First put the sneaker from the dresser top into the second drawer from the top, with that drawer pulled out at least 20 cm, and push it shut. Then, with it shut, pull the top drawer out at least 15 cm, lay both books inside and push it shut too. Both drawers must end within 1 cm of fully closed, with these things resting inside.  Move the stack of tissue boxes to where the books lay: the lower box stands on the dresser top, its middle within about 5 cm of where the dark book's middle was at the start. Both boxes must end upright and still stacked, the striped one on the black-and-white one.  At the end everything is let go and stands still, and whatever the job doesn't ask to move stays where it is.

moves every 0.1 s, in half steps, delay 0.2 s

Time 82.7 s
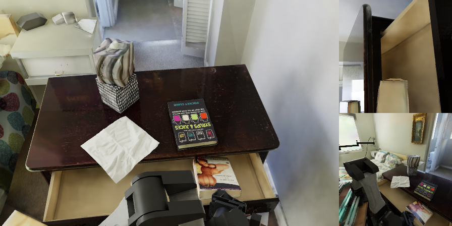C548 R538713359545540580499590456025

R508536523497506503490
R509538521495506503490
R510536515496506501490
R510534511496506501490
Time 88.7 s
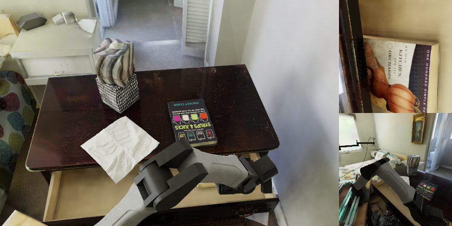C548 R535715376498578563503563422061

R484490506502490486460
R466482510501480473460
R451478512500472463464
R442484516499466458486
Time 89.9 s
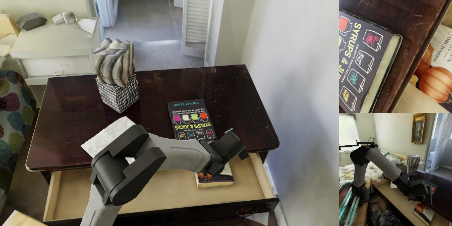C548 R516701383508572569556553437008

R448510540491472454500
R449512544491474456500
R462518533491482464500
R464520536492486469500
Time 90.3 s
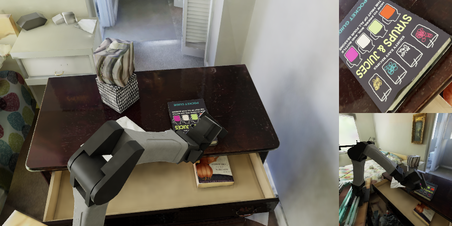C548 R506697391510570571577540450008

R466522541492488469500
R460522549492488469500
R468522535492492475500
R471520538492492477500
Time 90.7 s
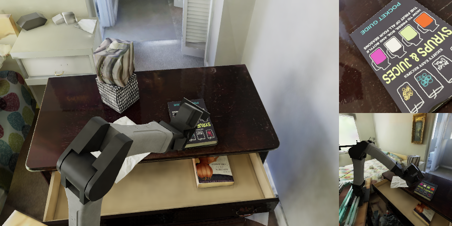C548 R498696400512568573587528459008

R474518543492494475500
R469516556493492471500
R476516552495492474500
R477520556495492474500
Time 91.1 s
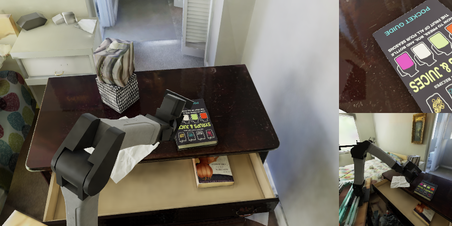C548 R491695407513567573592520466008

R481530557492492475500
R474536566491492473500
R479544546489494478500
R482550551489494480500
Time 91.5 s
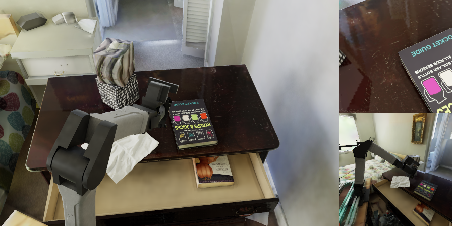C548 R484690419514562577596509475008

R495554559487496480500
R508560564488500484500
R513566553485502488500
R513576539483502493500
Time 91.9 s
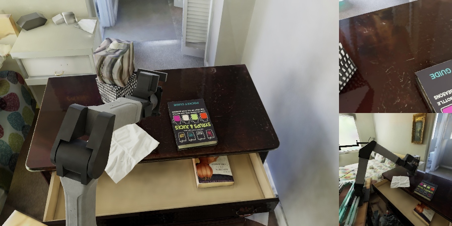C548 R482689431515559579598503480008

R517582531481504495500
R515592523478504496500
R512602516478504498500
R508610508476504498500
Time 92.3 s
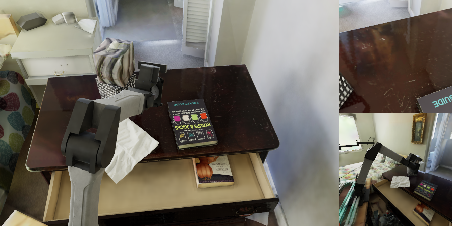C548 R484690439516557580598501480008

R507614506475504500500
R505602497478504498500
R503596497478502498500
R503592497480502499500
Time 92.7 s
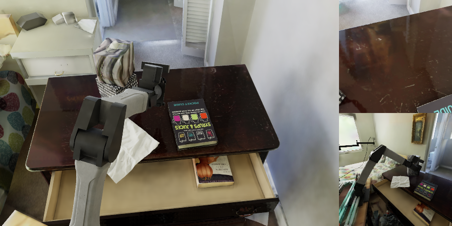C548 R486696442516559579598501480008

R504592501480504499500
R502592492480504499500
R501594490478504498500
R501592490478504498500
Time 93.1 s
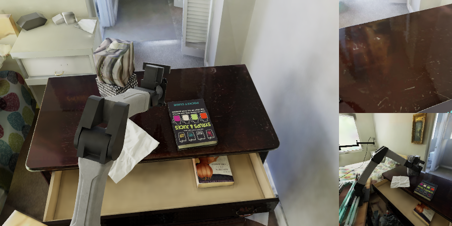C548 R486698444516560579598501480008

R502592492480504499500
R500594492480502499500
R499596489478502498500
R499590487480502499500
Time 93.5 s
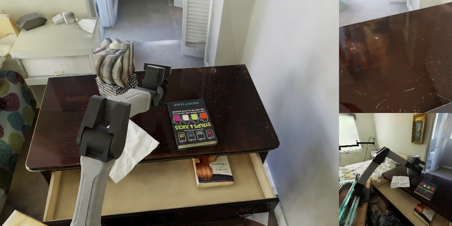C548 R487700446516560578598501480008

R498584485480502499500
R496580482480502499500
R496578482480502499500
R496580482480502499500
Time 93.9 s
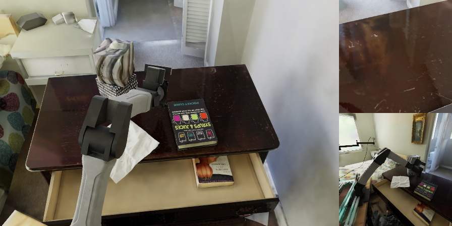C548 R487701446516560578598501480008

R497582481480502499500
R495576480480502499500
R494556482485502500500
R497526489492502500500
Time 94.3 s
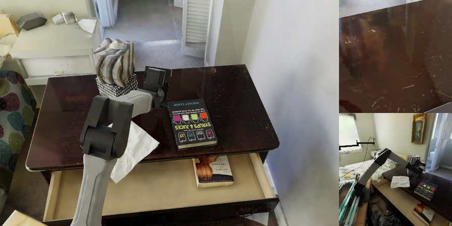C548 R487709445516566574598499479008

hold
R502494501
R501494502
R499494502
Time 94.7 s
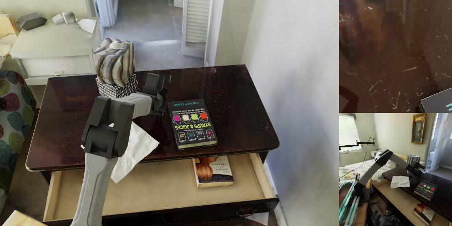C548 R487712444517568572598499478008

R499494502
R499494502
R499494502
R499494502
R499494502
R499496502
R499496502
R499496502
R499496502
R499496502
R499496502
R499496502
R515496498502502499500
R530498496502504499500
R544498491502508499500
R551500489502510501500
R564500486502512501500
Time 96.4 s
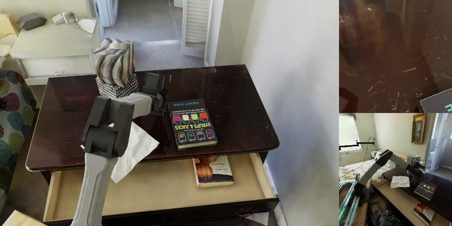C548 R488711444518567572597498478008

R570500485502512499500
R574500485502514499500
R576500485502514499500
R581500484502516499500
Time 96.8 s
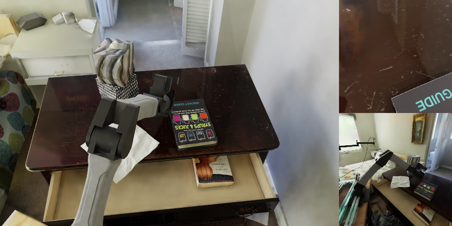C548 R495711441521567571596499473008

R592500481502518499500
R594500480503518497500
R579504484501516496500
R568508485499514496500
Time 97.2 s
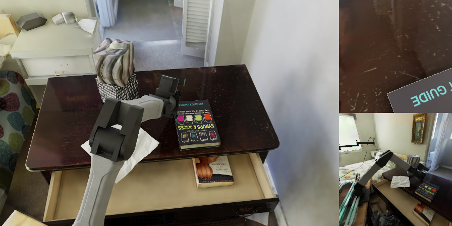C548 R503710439523566571595500469008

R561510487499512496500
R559512487499512496500
R564512486499514496500
R566512484499514496500
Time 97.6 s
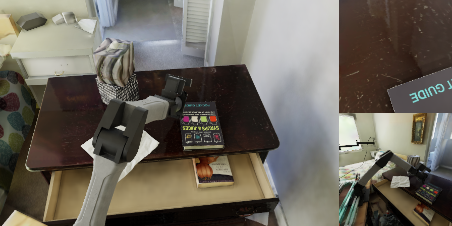C548 R505710438525566571594500467008

R566512484499514496500
R566514484499514496500
R560514485499514496500
R555514488499512496500
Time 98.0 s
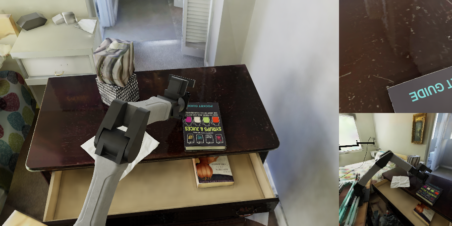C548 R508709438526565571594501465008

R551514489497512495500
R549514488497510495500
R548514490497510495500
R546516490497510497500
R540516488497510497500
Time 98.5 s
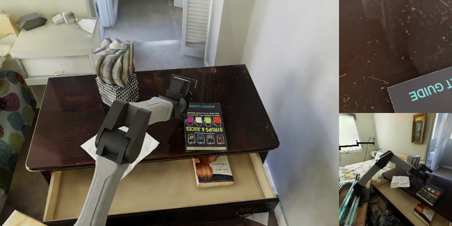C548 R510709438527564572593500464008

R529518485497508497500
R516520486494506498500
R512520487494504498500
R512520487494504498500
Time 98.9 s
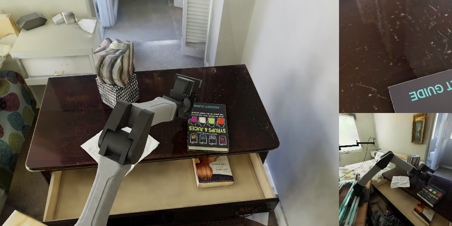C548 R513709438529563572593500463008

R511520489494504498500
R509520488494504500500
R507518487494504500500
R506518487494502500500
R504516486
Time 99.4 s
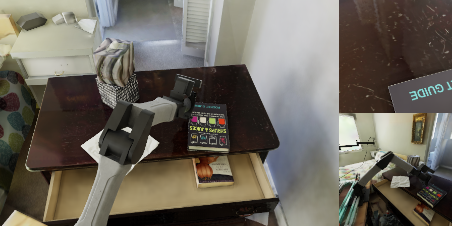C548 R514709438530563571592499462007

R503516488
R518516480496506501500
R533516469496508501500
R552516460495512503500
R563516449493514502500
R564514447495516503500
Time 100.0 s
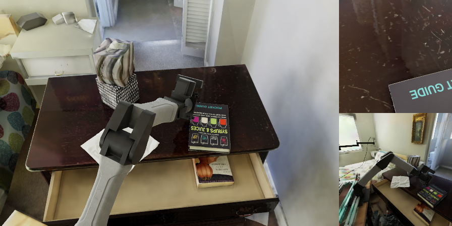C548 R518709437532563571591499459007

R559510447495514503500
R550504453497512503500
R540498459497510503500
R534496464499508504500
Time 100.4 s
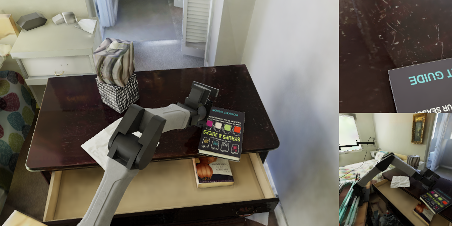C548 R533712427541564565586497449007

R534496464499506504500
R537494462501506504500
R539492463501506504500
R521490477
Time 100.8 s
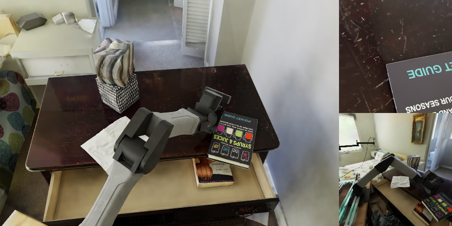C548 R542712420545565561582497443007

R502490492
R463484515501494502500
R430480529501492504500
R418456513510496511500
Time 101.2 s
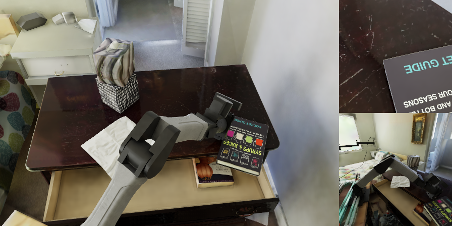C548 R546713415548565559579496439007

R410426497518498517500
R411408478527498530500
R426390474538500535500
R451388483550500538500
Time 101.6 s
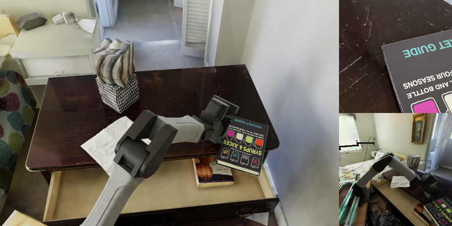C548 R541714409548568555576499435008

R465396484558502540500
R469410494560500541500
R465422501560496539500
R469424498560498539500
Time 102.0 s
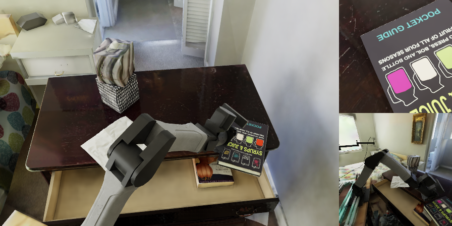C548 R541708399542566563566526429008

R473428491558500538500
R478430482556502538500
R481434478554502537500
R480434480552502537500
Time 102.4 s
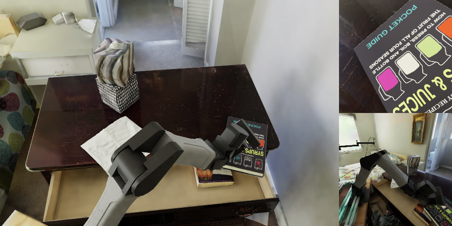C548 R543707392536558573552552432008

R478432488555500535500
R470430502559494534500
R465436507561492535500
R464446505559490534500
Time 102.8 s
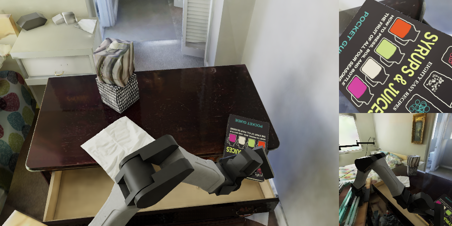C548 R548705381539551577532571437008

R463458500558490538500
R463466498556490540500
R465468501556490538500
R467472508557490536500
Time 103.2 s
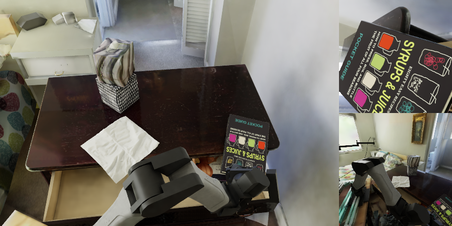C548 R551706375539542582515585450008

R469476515554488531500
R465472522545484524500
R464466528539482519500
R467458533534480511500
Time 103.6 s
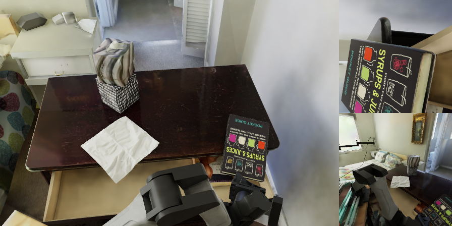C548 R554712371541531586494595468008

R468458535531480506500
R470462534528478505500
R473462532524478504500
R475456531524478502500
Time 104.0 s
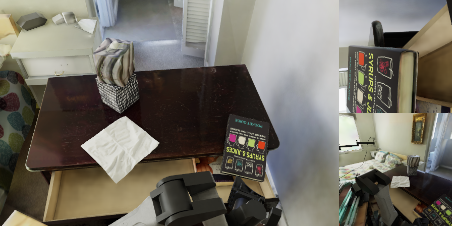C548 R554715371542527587487596477008

R477456531522480502500
R475458533520478501500
R470456534519478499500
R468452533516476496500
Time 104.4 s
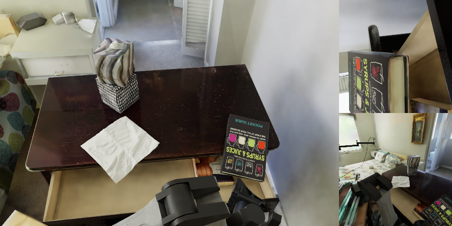C548 R555716370543524587483597482008

R467450533514476495500
R467452533514476495500
R467452533512474495500
R470456529510476494500
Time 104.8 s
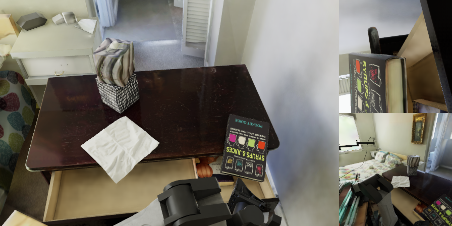C548 R555715371542522588483597484008

R473464524507480496500
R476470521505484497500
R484476514505490497500
R494478507503494497500
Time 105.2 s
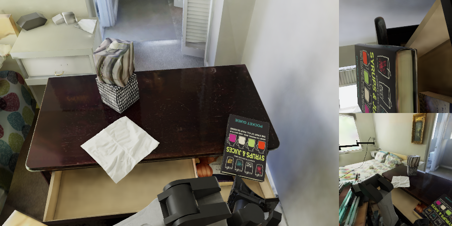C548 R553713373536519591484598486008

R502480501
R504484499
R507488498
R505496497
